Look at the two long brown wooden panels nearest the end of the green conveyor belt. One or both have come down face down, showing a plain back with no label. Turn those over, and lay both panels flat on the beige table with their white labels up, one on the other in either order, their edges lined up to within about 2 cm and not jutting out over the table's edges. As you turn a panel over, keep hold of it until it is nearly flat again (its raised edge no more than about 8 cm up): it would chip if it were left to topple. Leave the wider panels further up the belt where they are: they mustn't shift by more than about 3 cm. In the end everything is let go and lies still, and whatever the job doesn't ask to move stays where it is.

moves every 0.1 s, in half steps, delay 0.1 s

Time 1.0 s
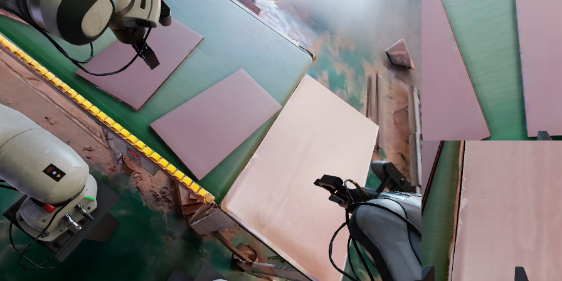C560 R621634290498588548579530447067e553547167 L484628377526592529563507423089e411549254

R525568575507494526500 L552540546500536513500
R525570575507494526500 L551540548500536513500
R526570574506494525500 L551540548500536513500
R527570575506494525500 L551542548500536510500
R530570575507494523500 L551542548500536510500
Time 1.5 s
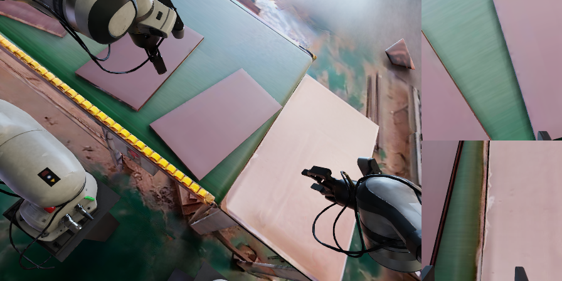C560 R620649304477582553572551453067e573540186 L493637384525594522543510410089e417540272

R532570576505496522500 L551542548500536510500
R530572575505494522500 L554542548500536510500
R528570571504494521500 L554542548500536510500
R532548556503494510500 L544528537501526506500
R539546551499494504500 L544528537501526506500
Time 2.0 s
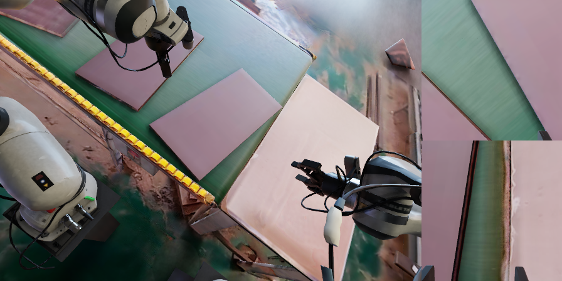C560 R620661314462572558561567457067e580539211 L499645389522596517524511404089e424536285

R532532543498492499500 L532516528500518503500
R530548549501492506500 L538520530500522503500
R529564554501492511500 L544528535499526504500
R527578559504492518500 L551536538499532504500
R526590561503492522500 L556542542499534507500
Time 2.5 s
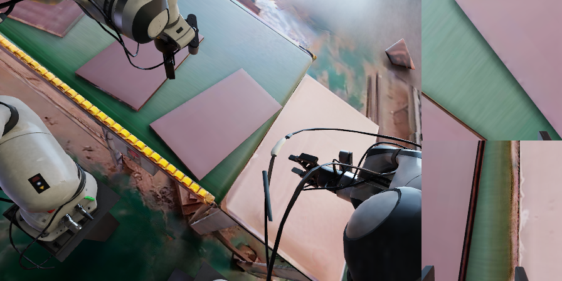C560 R622667323454567559556573460067e572545243 L504650393521597513509511401089e432536294

R523594564503492525500 L557546545501534508500
R522590569505492527500 L557546547500534510500
R520584572507492526500 L558548549500536510500
R520580575509492527500 L562550551500538510500
R518566568509492525500 L555546546498536509500
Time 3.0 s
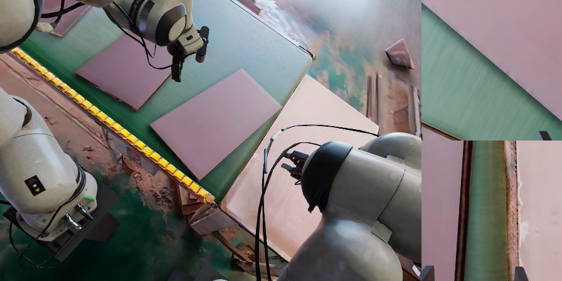C560 R623683333442556559543582464067e579563265 L513659399517598509487511401089e445538305

R517554556508494522500 L558550546497538510500
R516540548506496518500 L562554547496542512500
R513522538506498512500 L553542537495534509500
R512504530504498508500 L558546536495536509500
R508494522502498507500 L561550538494540511500
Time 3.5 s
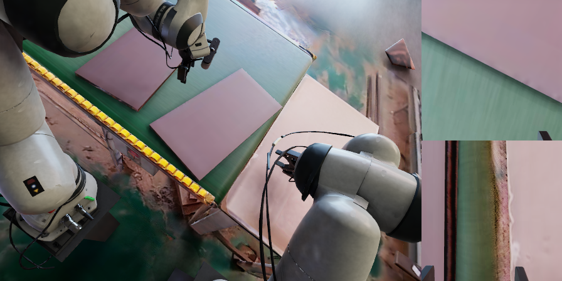C560 R625693340436549559537587467067e587575273 L521669407512599506465510407089e459543316

R509486517503500505500 L550538530495532509500
R507486513 L554542535494534511500
R507488511 L551542535494536511500
R505488509 L547538534495534509500
R504488511 L542536533495530509500
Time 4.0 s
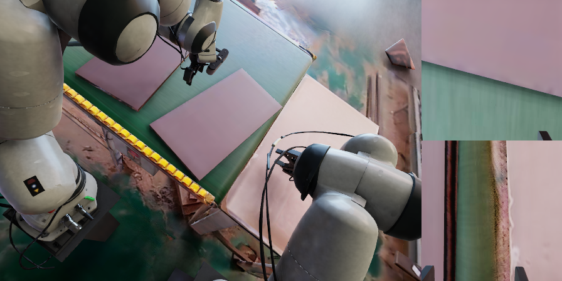C560 R625693340435549558537587468067e588577273 L530677412506600503445506416089e469550323

R504488511 L535532530495526509500
R504488511 L530524526495524509500
R504488511 L524518524497520508500
R505490509 L520512520497518508500
R503494505 L514508514496516505500
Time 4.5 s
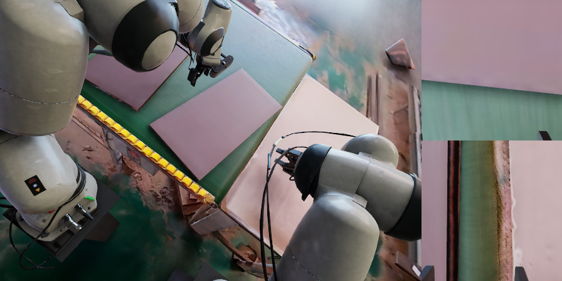C560 R625692341435548559536588468067e588577273 L535683416503600502435503424089e475557329

R502496504 L511506511496514505500
L511506511496514505500
L511506511496514505500
L511506509496512505500
L508504506496510505500
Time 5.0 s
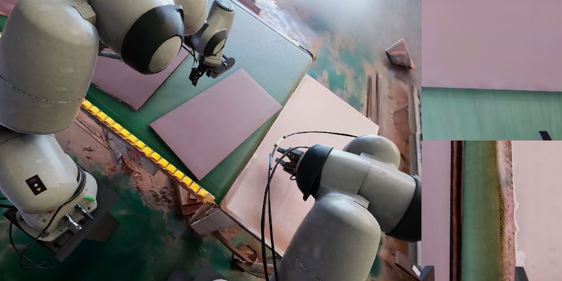C560 R626692342435547559535588469067e589577273 L538686418501600501430502428089e478560331

L505500504498506503500
L502496501498506503500
L499494502498504503500
L500492500
L500492500
L498494499
L498494499
L498494499
L498494499
L498494499
